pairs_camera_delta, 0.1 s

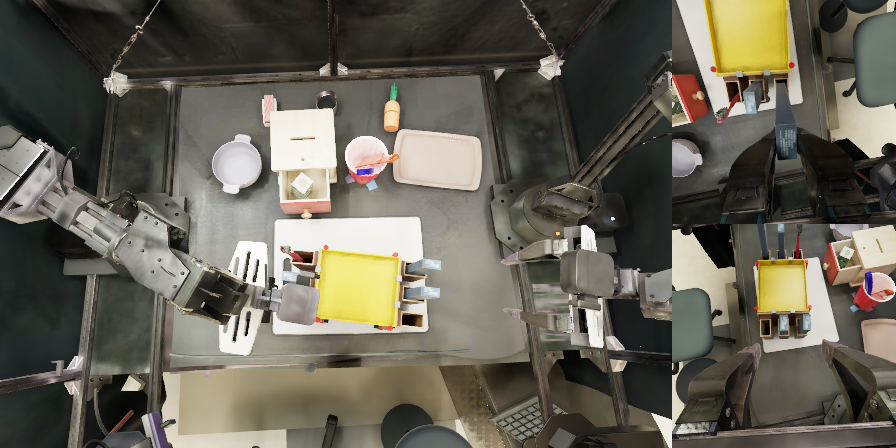R 257 91 563, -70 11 70, 10 -96 25, 64. L -107 124 622, 24 27 93, -11 96 -25, 11. Camera 925, 0 -25 -97

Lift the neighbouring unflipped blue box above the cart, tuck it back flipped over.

R: position x=+0 y=+0 z=+0 grip=+1 | L: position x=+4 y=+10 z=+27 rotation rx=+0.0 ry=-0.1 rz=+0.0 grip=-11
